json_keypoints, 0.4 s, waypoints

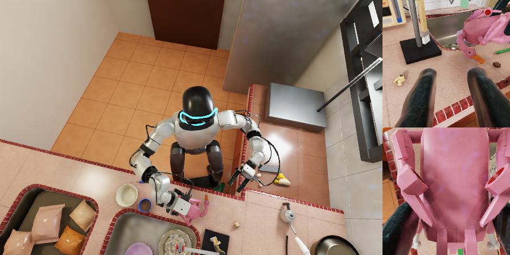R 317 -109 213, 23 38 -90, 83 -55 -2, 62. L 272 142 249, 66 -70 -27, -73 -69 2, 29. Camera 371 -66 1127, -43 5 -90, 12 99 0
{"right": {"points": [289.7, -155.2, 320.9, 283.3, -86.8, 214.3, 351.5, -132.1, 212.7]}, "left": {"points": [192.6, 226.8, 280.8, 253.9, 125.5, 249.3, 289.6, 159.3, 248.4]}}

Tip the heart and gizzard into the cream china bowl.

{"right": {"points": [276.5, -193.7, 328.0, 297.3, -135.6, 223.1, 328.1, -161.3, 222.7]}, "left": {"points": [192.7, 226.8, 280.8, 253.5, 125.1, 249.4, 290.0, 159.7, 248.3]}}
